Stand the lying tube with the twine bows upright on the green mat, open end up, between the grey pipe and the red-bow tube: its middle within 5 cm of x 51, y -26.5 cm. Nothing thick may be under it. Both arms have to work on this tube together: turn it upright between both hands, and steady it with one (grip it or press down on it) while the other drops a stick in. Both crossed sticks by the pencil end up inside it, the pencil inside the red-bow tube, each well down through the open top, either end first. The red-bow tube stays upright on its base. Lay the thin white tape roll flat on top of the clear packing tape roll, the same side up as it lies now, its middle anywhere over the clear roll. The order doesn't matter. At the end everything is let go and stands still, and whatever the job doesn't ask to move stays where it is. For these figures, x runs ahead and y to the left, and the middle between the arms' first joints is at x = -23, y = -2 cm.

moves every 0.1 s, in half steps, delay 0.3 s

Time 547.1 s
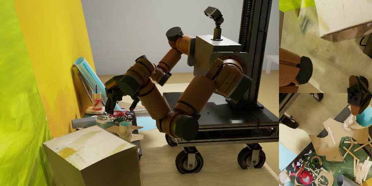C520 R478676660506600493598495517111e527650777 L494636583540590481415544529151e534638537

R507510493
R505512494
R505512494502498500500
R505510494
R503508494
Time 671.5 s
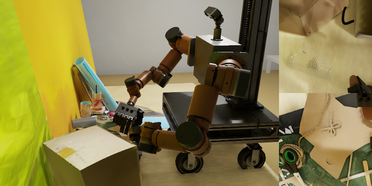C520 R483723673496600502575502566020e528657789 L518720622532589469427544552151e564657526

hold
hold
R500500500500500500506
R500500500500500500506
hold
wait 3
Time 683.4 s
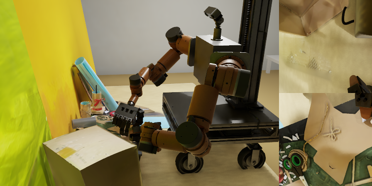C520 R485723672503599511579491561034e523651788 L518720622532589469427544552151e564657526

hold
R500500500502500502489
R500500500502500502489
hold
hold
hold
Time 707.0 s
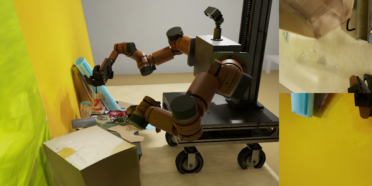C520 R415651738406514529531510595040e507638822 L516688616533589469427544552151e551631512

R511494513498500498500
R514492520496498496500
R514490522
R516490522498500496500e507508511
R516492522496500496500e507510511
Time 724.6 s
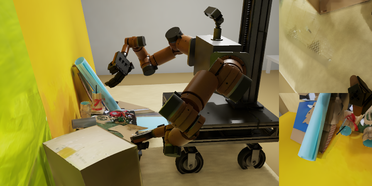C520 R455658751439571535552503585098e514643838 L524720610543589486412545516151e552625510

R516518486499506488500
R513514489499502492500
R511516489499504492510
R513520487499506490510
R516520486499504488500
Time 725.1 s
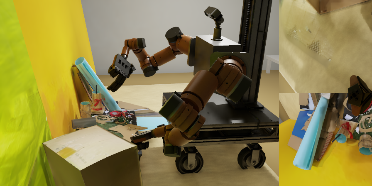C520 R459662747448577537556498583105e514644835 L524720610543589486412545516151e552625510

R515520488499504488500
R513518487499506490500
R511516489501504492500
R513516489499504490509
R513518487499506488509
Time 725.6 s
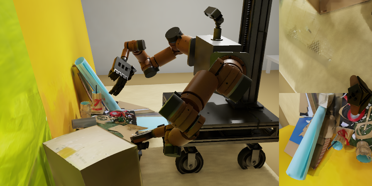C520 R462667744459582539560493580115e514646832 L524720610543589486412545516151e552625510

R513522487499504490500
R515520488499504490500
R515520488499506488500
R511518489499504490500
R511520489499504492508
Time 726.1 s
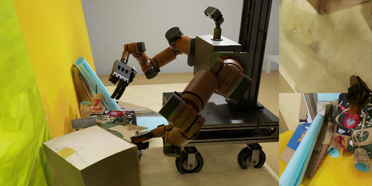C520 R466672741469586540562487577124e515648830 L524720610543589486412545516151e552625510

R513520487499506490508
R515522490499504488500
R513522489499504488500
R513522487499506490500
R513518489499504492500
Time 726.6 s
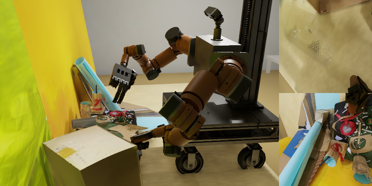C520 R469678738480589540564481574132e516650827 L524720610543589486412545516151e552625510

R513520491499504490506
R511522489499506488506
R513522489499504488500
R513522489499504490500e502502500
R513522489499506490500
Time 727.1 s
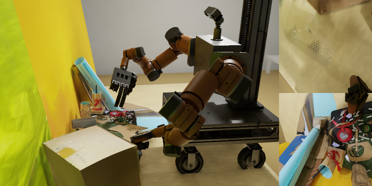C520 R473683735491591540566475571137e517652825 L524720610543589486412545516151e552625510

R511522491499504490500
R511522489499504490507
R513522489499506490507
R513522489499506490500
R513522489499504488500
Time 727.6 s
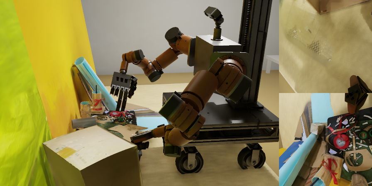C520 R476689732502592539566469569140e519653824 L524720610543589486412545516151e552625510

R513522489499504488500
R513520491499506490500
R511522491499504492500
R509526491499504492500
R511526491501504490500
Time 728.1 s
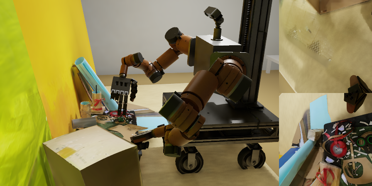C520 R480695730514591538566463566145e520655822 L524720610543589486412545516151e552625510

R511524493501504490500
R511524491499504492500
R509520493499502494500
R506520497498502496505
R504522498500502496505
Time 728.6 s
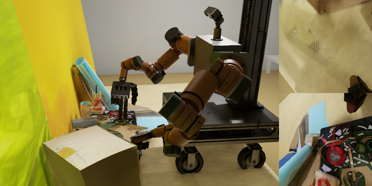C520 R482701727523590537565458563145e522657820 L524720610543589486412545516151e552625510

R504522498
R502520496
R502516498498500498500
R502514498
R500516500
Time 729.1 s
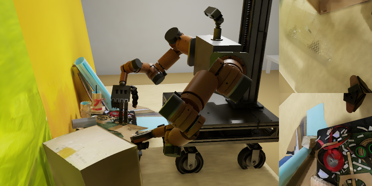C520 R483707726526589537565456562150e524659819 L524720610543589486412545516151e552625510

R502514500
R502512500
R500512500
R500510498
R500508498
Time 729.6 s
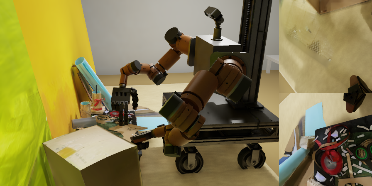C520 R484711726527589536564456563150e525659818 L524720610543589486412545516151e552625510

R500508500
R502508500
R502506500
R500506500
R500506500
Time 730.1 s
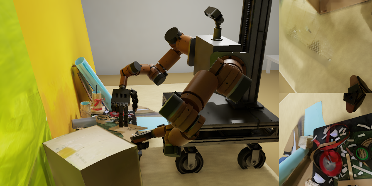C520 R484713726527589536564456563150e525660818 L524720610543589486412545516151e552625510

R500504500
R500504500
R500506500
R500506500
R502504500
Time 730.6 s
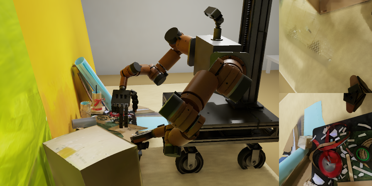C520 R484715726527589536564456563150e526660818 L524720610543589486412545516151e552625510

R502504498
R500504498
R500504500
R500504500
R500506500
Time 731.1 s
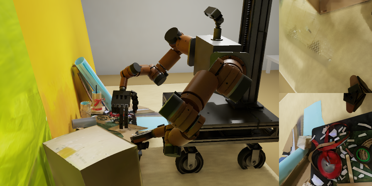C520 R484716726527589536564456563150e526661817 L524720610543589486412545516151e552625510

hold
hold
hold
hold
hold
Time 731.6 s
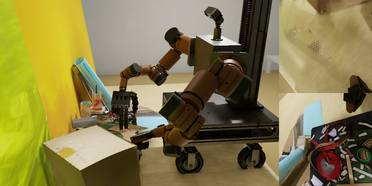C520 R484717726527589536564456563150e526661817 L524720610543589486412545516151e552625510

R502500500
R502500498500502498500
R502502498
R500504500
hold
R502502500
R502504500
hold
R500502500
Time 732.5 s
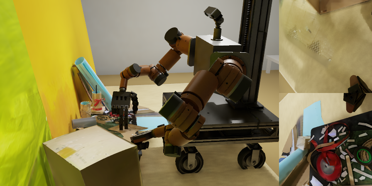C520 R484718726528589536564455562150e526661817 L524720610543589486412545516151e552625510

R500504500
hold
hold
hold
R500498500
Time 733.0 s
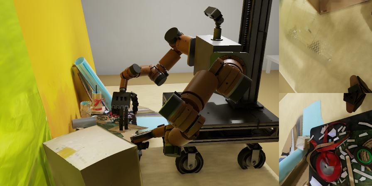C520 R484718726528589536564455562150e526661817 L524720610543589486412545516151e552625510

R500496502
hold
hold
hold
hold
R496500498500498500500
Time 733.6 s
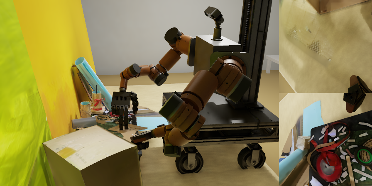C520 R484718726528589536564455562150e526661817 L524720610543589486412545516151e552625510

R494502497500496500500
R492502497500496500500
R490502499
R490500499500498500500
R490500499500496500500
R490500497
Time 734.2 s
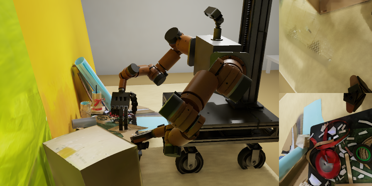C520 R482719726527589536563455564150e525660816 L524720610543589486412545516151e552625510

R490500497500498500500
R490500499500496500500
R490500497
R494498497
R496500500500498500500
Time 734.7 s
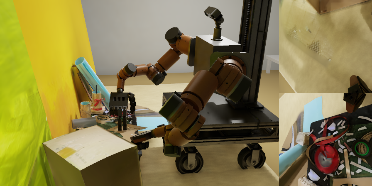C520 R480719726526589537561455565150e522658813 L524720610543589486412545516151e552625510

R494502499
R494500497
R494500499500498500500
R494500499
R494498497
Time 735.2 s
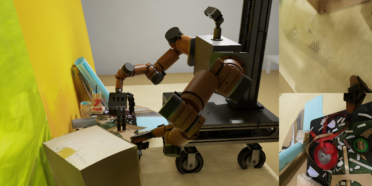C520 R478719725525589538560455566150e521656811 L524720610543589486412545516151e552625510

R496500498500498500500
R496502500
R496500500
R496500500500498500500
R496500500
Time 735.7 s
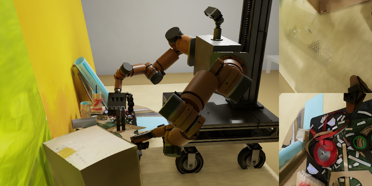C520 R477719725524589538559455567150e519655809 L524720610543589486412545516151e552625510

R496500498
R496500500
R496500500500498500500
R496500500
R496500498
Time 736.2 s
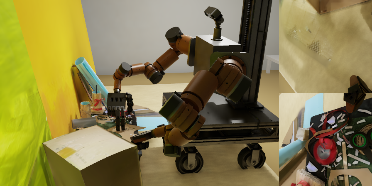C520 R475719725524589538558455568150e518654808 L524720610543589486412545516151e552625510

R496500498
hold
hold
hold
hold
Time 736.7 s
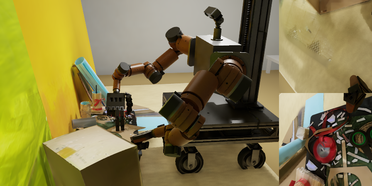C520 R474719725524589539558455568150e517653807 L524720610543589486412545516151e552625510

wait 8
R498500500
R496500500500498500500
R496502500
R496502500
R496500500500498500500
R496500498
R496500498
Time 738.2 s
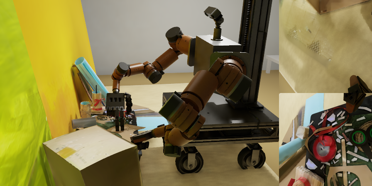C520 R474719725523589539557455569150e517652806 L524720610543589486412545516151e552625510

R496500500
R494500499500498500500
R494500499
R496500498
R496500500500498500500
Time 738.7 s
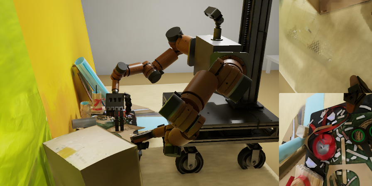C520 R473720724523589539556455570150e516651804 L524720610543589486412545516151e552625510

hold
hold
hold
hold
hold
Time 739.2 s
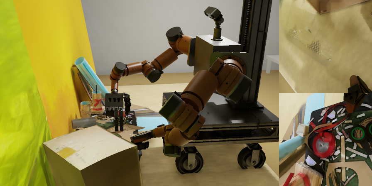C520 R472719724522589539555455570150e515650803 L524720610543589486412545516151e552625510

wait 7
R500488500 L500488500
R500476500 L500476500
R500462502 L498462500
R500452502 L498452500
R506440519 L494442503
R514430536 L489432505
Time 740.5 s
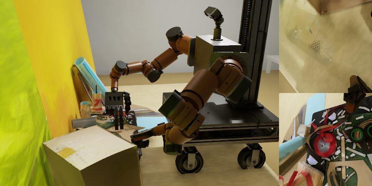C520 R472716724523589539555455570150e514649805 L524717610543589486412545516151e551622510

R517428546 L483426506e478430502
R519428550 L481426506e479428504
R521424552 L477420508
R521426550 L479422508
R514450536e495484546 L487454505
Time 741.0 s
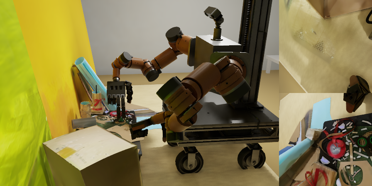C520 R476698732523589539555455570150e514649816 L522700611544589486412546516150e547609509

R506472521e495486530 L494486501
R504478517
R507478515
R507478515
R507478515
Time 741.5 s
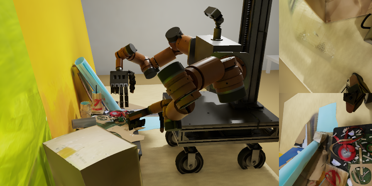C520 R480684741522589539555455570150e513647827 L519688612543589486412545516150e545597510

R505480513
R503488508
R503488506
R503486508
R503486510
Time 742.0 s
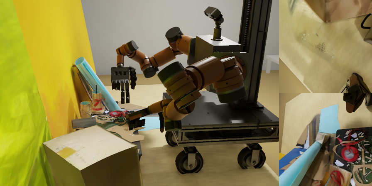C520 R482678745522589539555455570150e513645830 L519688612543589486412545516150e545597510

R503488508
R503490506
R503490506
R503490506
R501492506
